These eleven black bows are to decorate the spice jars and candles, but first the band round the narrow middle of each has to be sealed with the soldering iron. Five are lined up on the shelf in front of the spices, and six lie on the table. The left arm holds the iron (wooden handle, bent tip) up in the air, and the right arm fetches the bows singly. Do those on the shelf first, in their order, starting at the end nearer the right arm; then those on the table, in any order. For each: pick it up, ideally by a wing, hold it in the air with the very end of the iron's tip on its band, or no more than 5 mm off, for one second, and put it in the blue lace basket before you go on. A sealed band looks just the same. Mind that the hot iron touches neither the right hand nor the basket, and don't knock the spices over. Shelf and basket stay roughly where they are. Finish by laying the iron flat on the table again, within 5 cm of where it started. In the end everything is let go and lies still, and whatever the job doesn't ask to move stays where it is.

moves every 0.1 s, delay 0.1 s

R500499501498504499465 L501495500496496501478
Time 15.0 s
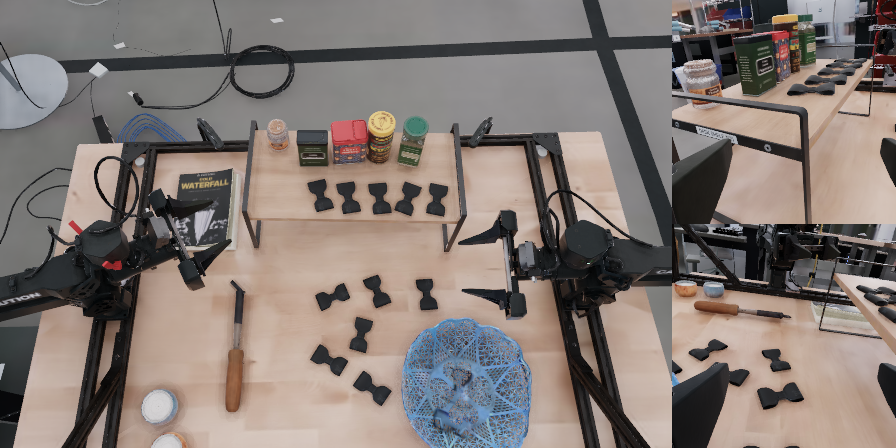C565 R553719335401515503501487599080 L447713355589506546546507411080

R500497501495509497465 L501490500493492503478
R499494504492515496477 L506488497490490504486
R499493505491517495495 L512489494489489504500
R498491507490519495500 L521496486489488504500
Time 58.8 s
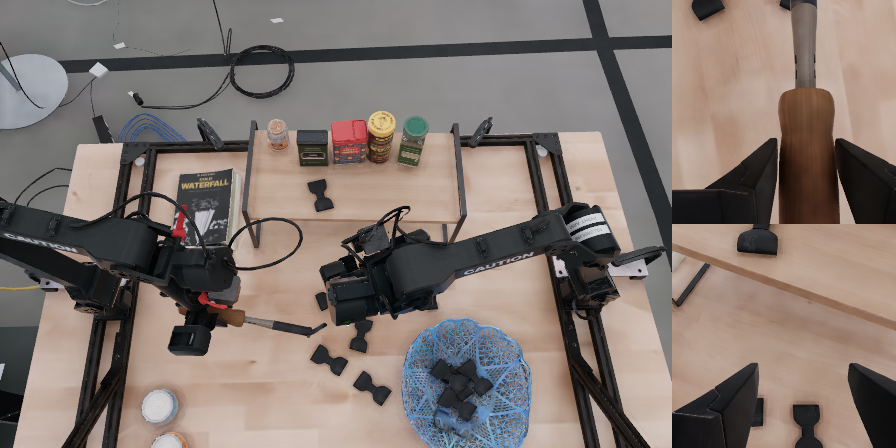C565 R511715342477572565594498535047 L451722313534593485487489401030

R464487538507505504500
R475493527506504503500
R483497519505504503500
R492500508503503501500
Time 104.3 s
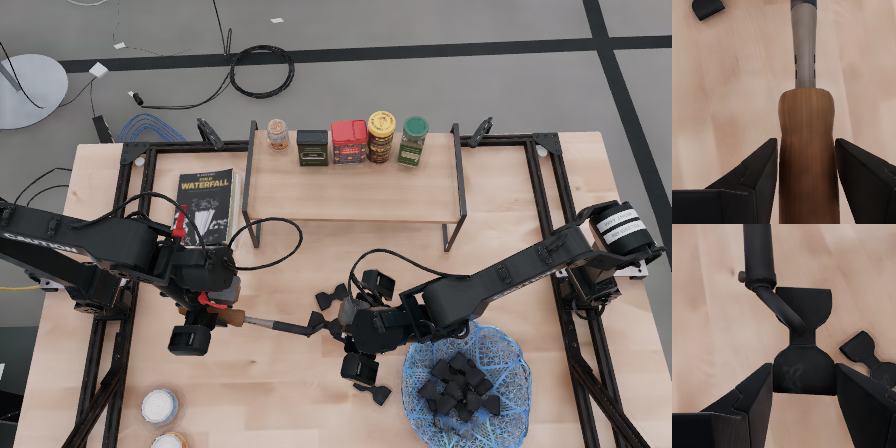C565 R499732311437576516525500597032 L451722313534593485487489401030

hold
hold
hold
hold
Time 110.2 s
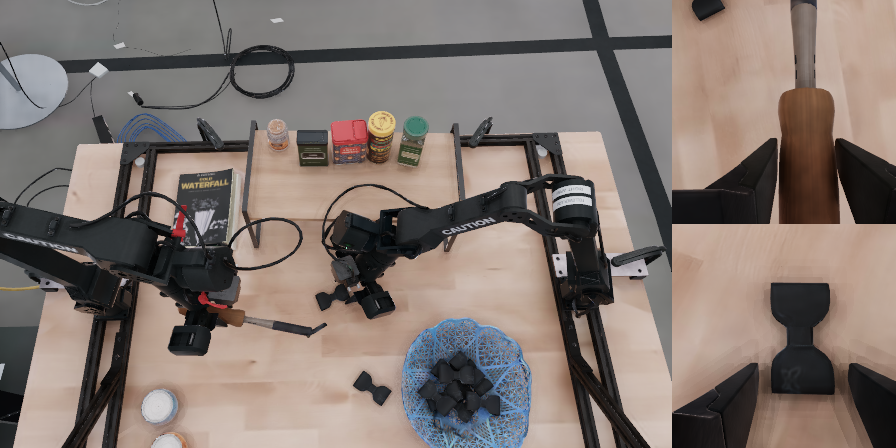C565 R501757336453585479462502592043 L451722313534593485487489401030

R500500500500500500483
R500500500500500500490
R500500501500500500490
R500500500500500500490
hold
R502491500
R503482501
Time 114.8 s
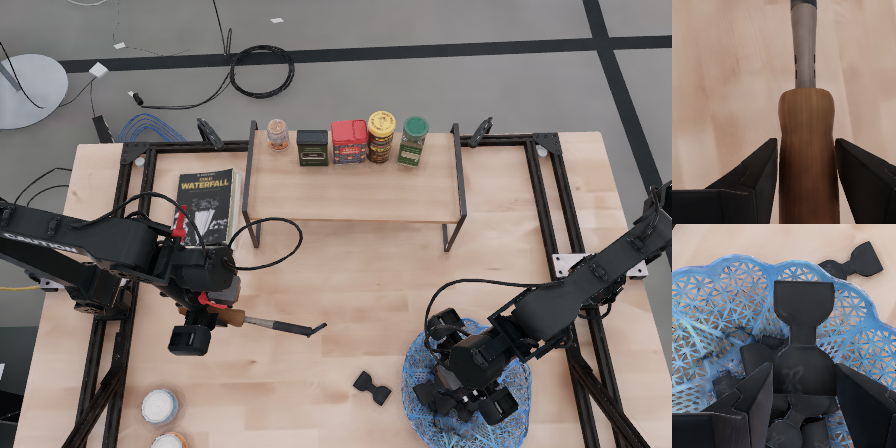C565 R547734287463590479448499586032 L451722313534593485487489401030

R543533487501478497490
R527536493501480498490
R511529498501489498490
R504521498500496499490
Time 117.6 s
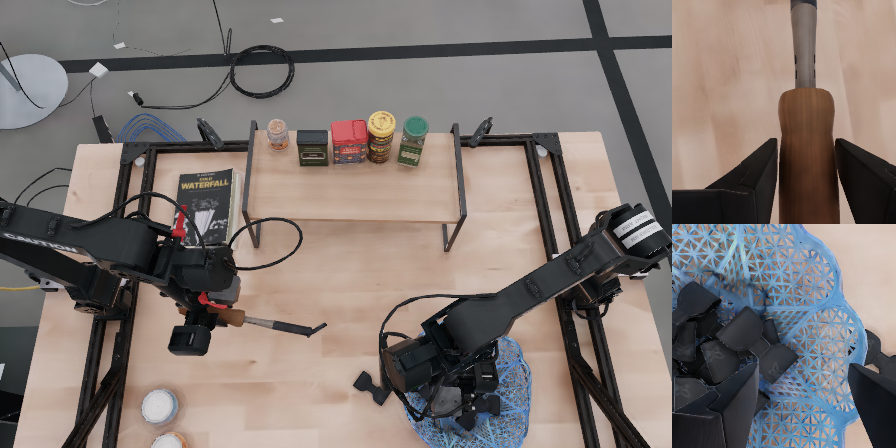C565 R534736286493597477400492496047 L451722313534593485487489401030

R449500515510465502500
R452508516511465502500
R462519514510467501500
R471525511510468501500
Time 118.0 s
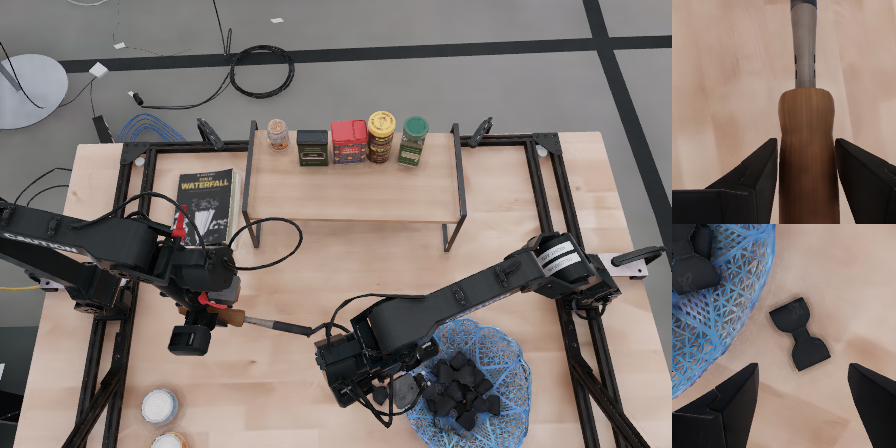C565 R514737292500599488414494449047 L451722313534593485487489401030

R482524506509471501500
R488517504508473501500
R495508501505485501500
R498502500502495501500
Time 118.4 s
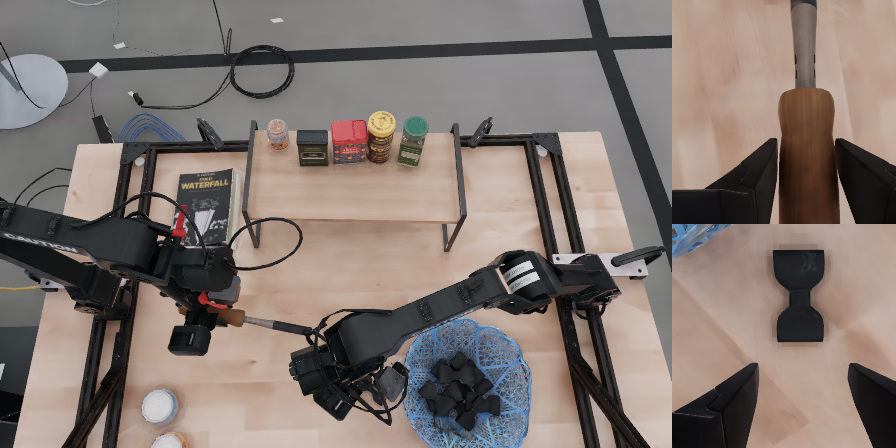C565 R507745294502600498438500422047 L451722313534593485487489401030

hold
hold
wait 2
R503509498
R505518494
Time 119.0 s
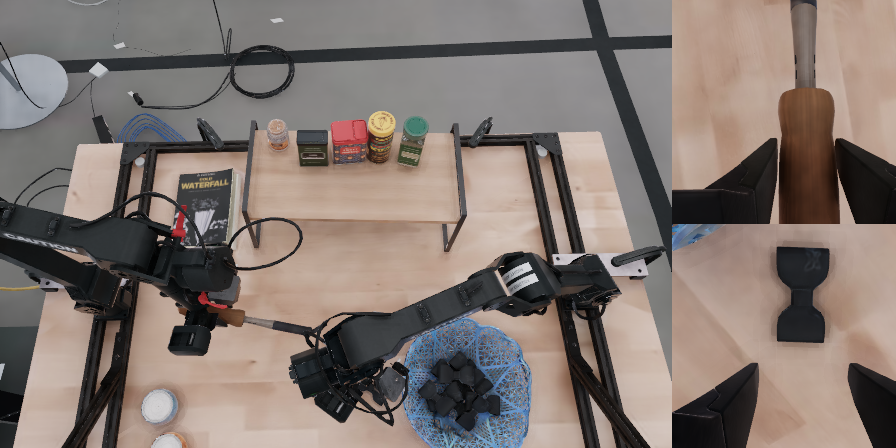C565 R507746294501600500441501419047 L451722313534593485487489401030

R505524494500500499500
R503525496
R501521499
R500515499
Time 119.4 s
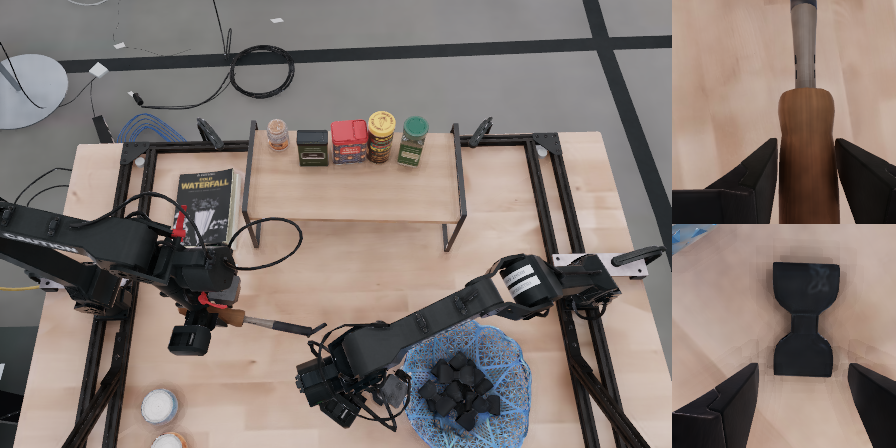C565 R509754292502600500441501419047 L451722313534593485487489401030

R499507500500501500474
R500503500500501500474
R500500500500500500483
R500500500500500500489
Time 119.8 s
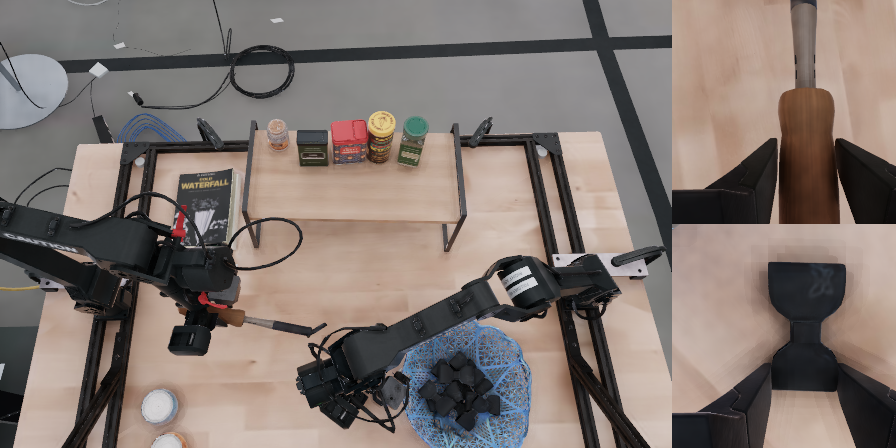C565 R509758292502600500440501420033 L451722313534593485487489401030

R500500500500500500489
R500500500500500500489
R500496500
R500492500
R499483500498512501490
R501476500497523501490
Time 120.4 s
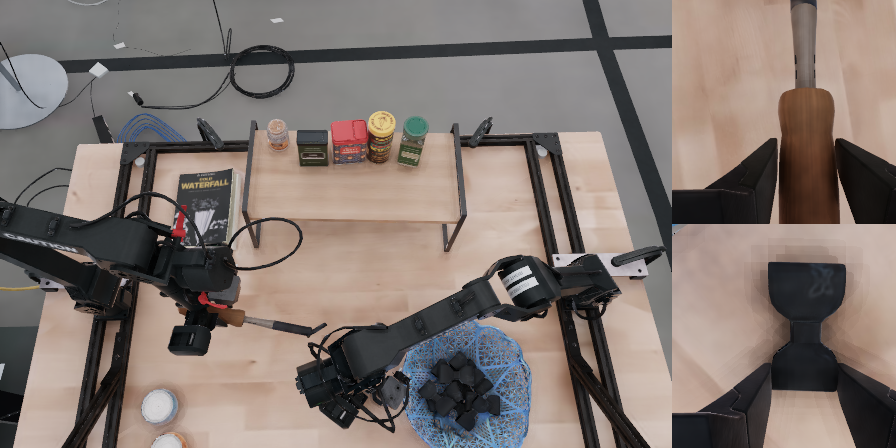C565 R509756292502600500439501421033 L451722313534593485487489401030

R500468500497531502490
R501462500497533501490
R502458501497536501490
R503457503496537501490
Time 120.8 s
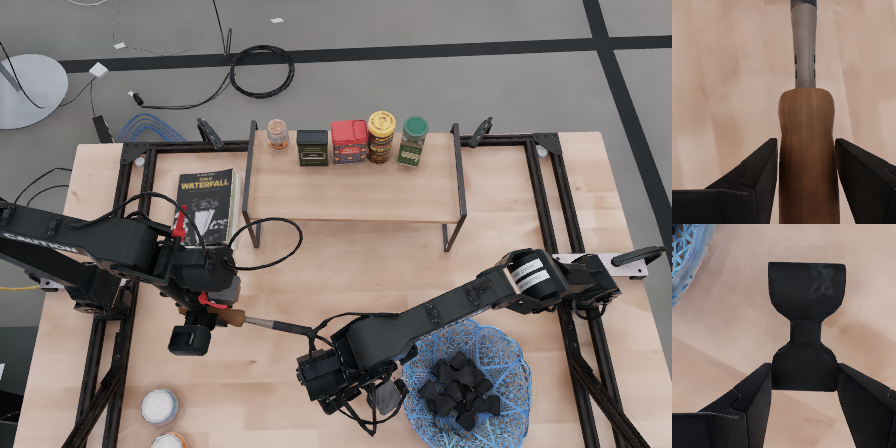C565 R509745292499600497415498447033 L451722313534593485487489401030

R503465507496539501490
R503474510496541501490
R503489515496542501490
R503499519496543501490
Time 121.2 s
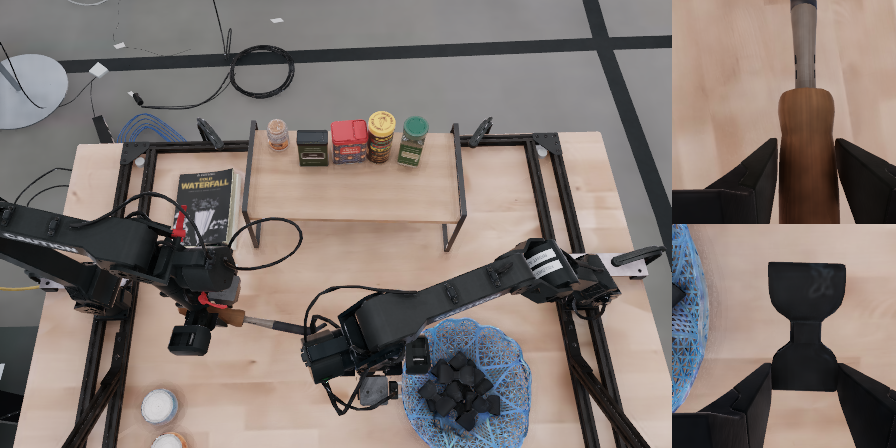C565 R510730296496600495400496506033 L451722313534593485487489401030

R500512526496543501490
R498519531496543502490
R495521532496543501490
R493520529497542501490
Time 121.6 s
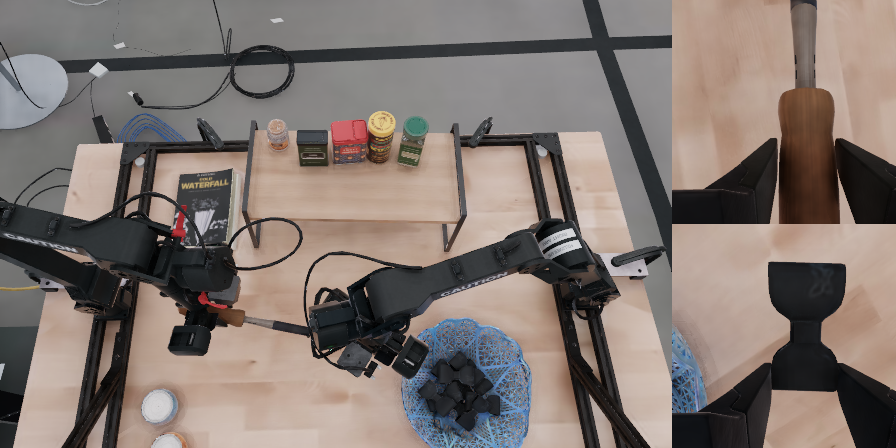C565 R511735306491599495421496562033 L451722313534593485487489401030

R489513521497541502490
R486508517496540502490
R484497509496538502490
R483490503496538501490
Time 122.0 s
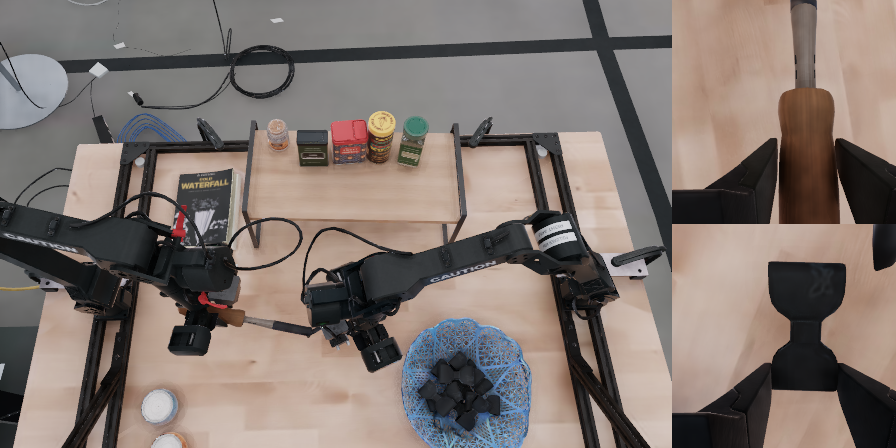C565 R507740314487599499461496592033 L451722313534593485487489401030

R485486496497535501490
R489486495497533501490
R491488494498525501490
R493490495498518501490
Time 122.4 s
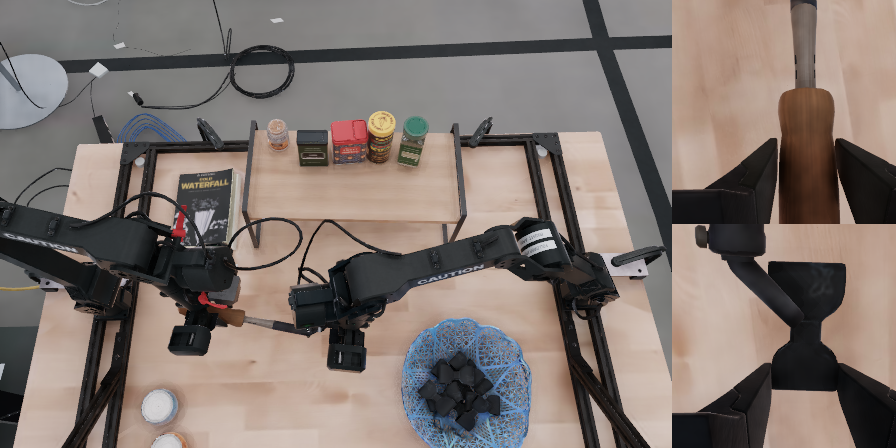C565 R501735313486599503514499599033 L451722313534593485487489401030

R495493496499508500490
R497494497
R498498498
hold
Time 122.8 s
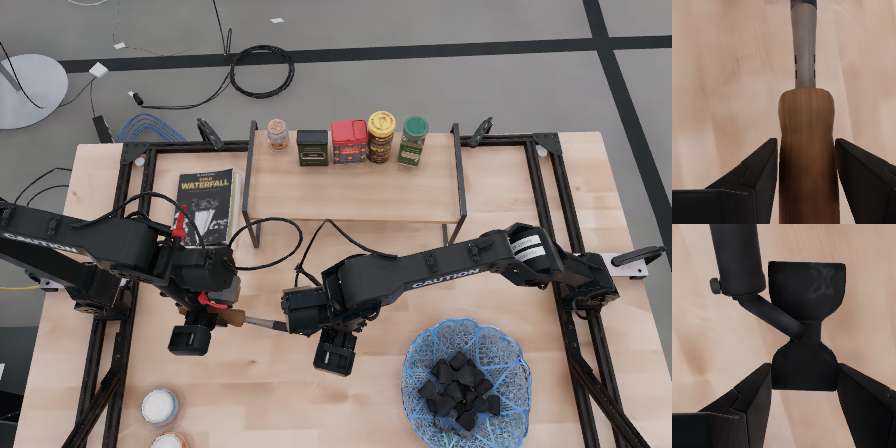C565 R499733312487599503526500597033 L451722313534593485487489401030

hold
hold
hold
hold
hold
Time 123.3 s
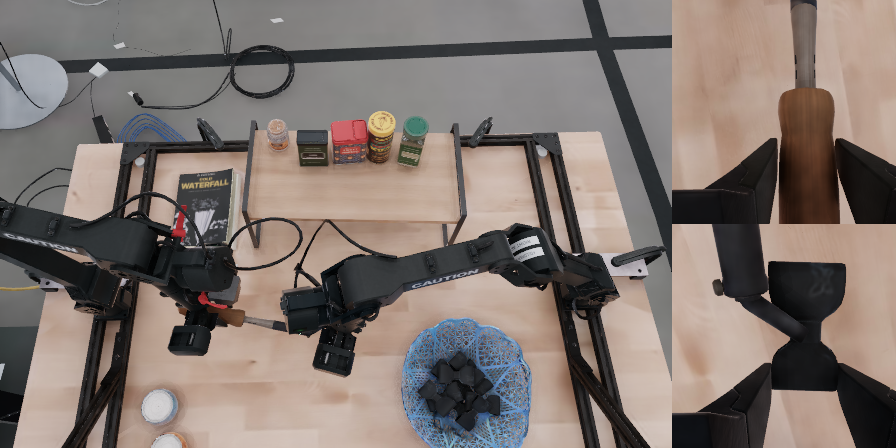C565 R499733312487599503526500597033 L451722313534593485487489401030

hold
hold
hold
hold
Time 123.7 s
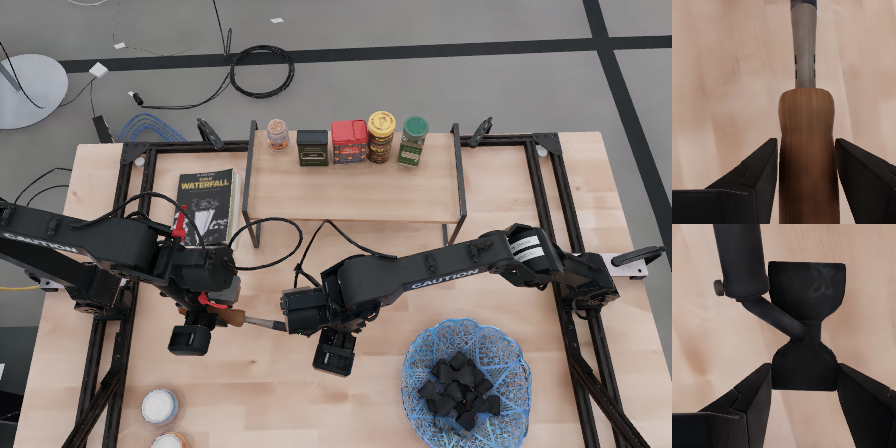C565 R499733312487599503526500597033 L451722313534593485487489401030

hold
hold
hold
hold
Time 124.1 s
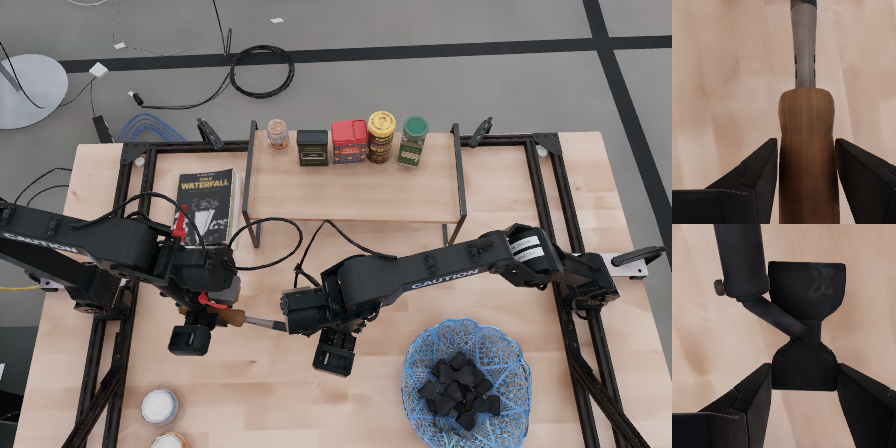C565 R499733312487599503526500597033 L451722313534593485487489401030

R506505504
R512511507
R524513494
R534511480500500499490
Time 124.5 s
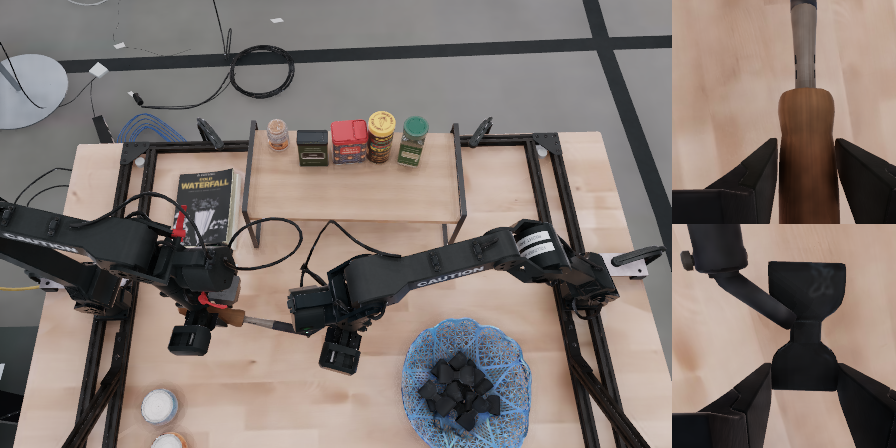C565 R503735313487599504525500597033 L451722313534593485487489401030

R547503467499500497490
R554496464499500496490
R562492469499500496490
R566492475499500496490
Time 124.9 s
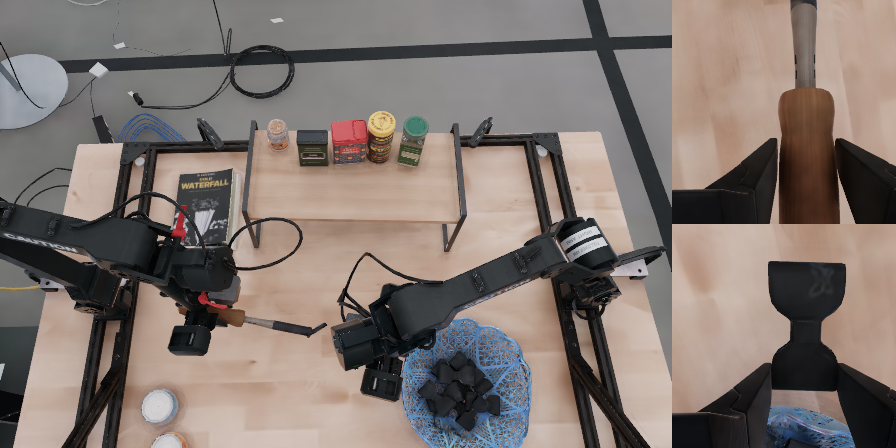C565 R522736301491599503525499597033 L451722313534593485487489401030

R568497487498501496490
R569501493498501496490
R566513500499500496490
R561521504499500496490
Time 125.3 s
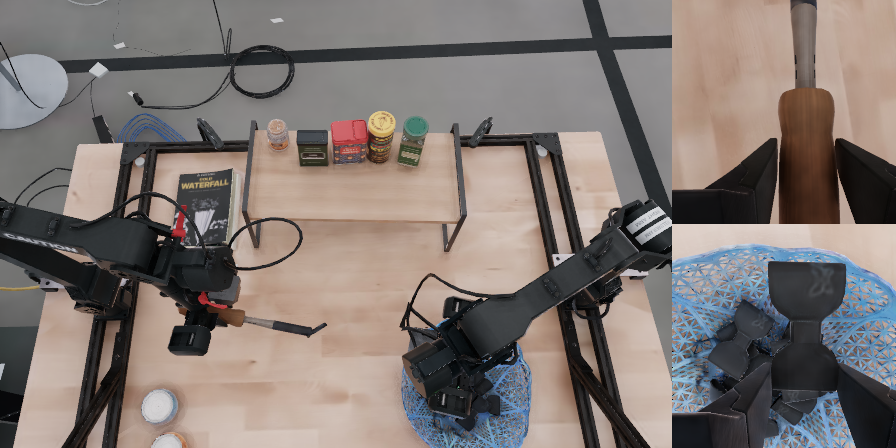C565 R549735296496600502525499597033 L451722313534593485487489401030

R542530506499500496490
R526534505499500496490
R511528503
R504520500
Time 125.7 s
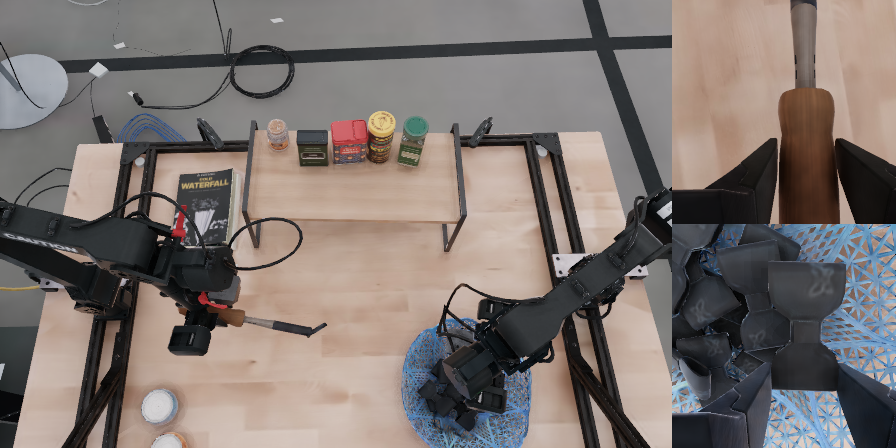C565 R564746298501600501525499597033 L451722313534593485487489401030

R500510499500500499516
R500505500500500499516
R500501500499500500513
hold
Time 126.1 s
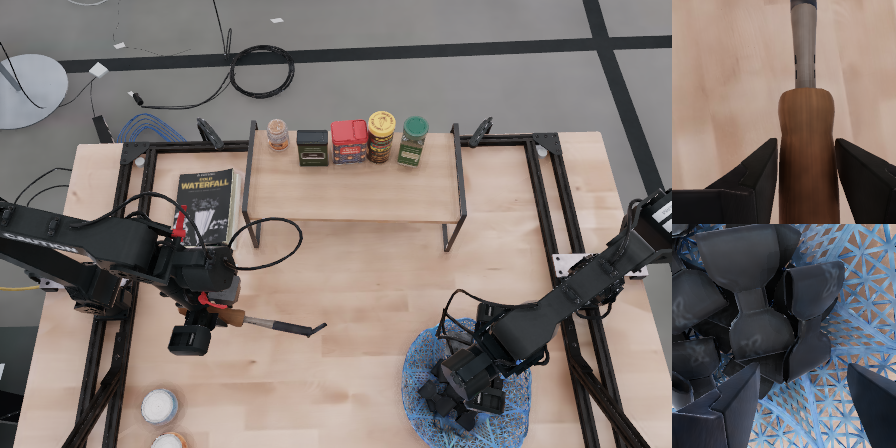C565 R565750298502600501525498597047 L451722313534593485487489401030

hold
hold
hold
R500492500 L503505496500490499490
R500484500 L505511492501480499490
